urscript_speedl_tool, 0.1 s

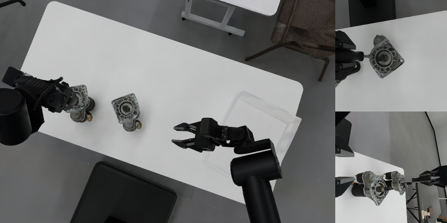R 29 870 12, -86 50 5, 16 17 97, 35. L -318 857 123, 4 100 1, 43 -3 90, 23. Camera 1156, 0 99 10, 100 0 0

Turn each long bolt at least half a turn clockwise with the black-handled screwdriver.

speedl(in_tool([0.000, 0.000, 0.000, 0.00, 0.00, 0.00]), a=5) # right
rq_move(171) # right
speedl(in_tool([-0.003, 0.006, 0.002, -0.01, 0.02, 0.71]), a=5) # left
rq_move(255) # left
